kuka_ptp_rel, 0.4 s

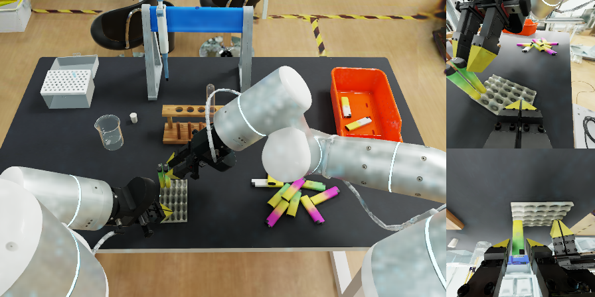R joints -57 53 -46 97 -85 54 -141, 644 128 70, 1 71 -70, -100 1 0, 30. L joints 80 76 68 117 61 96 -11, 550 138 20, 31 -64 -71, -90 -43 -1, 0. Camera 66 24 859, 63 -2 -78, -2 -100 1

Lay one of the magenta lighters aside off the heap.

R: PTP_REL {A1 -2.08, A2 1.03, A3 1.78, A4 1.59, A5 0.83, A6 -0.53, A7 -0.42}
R: GRIP(29.2)
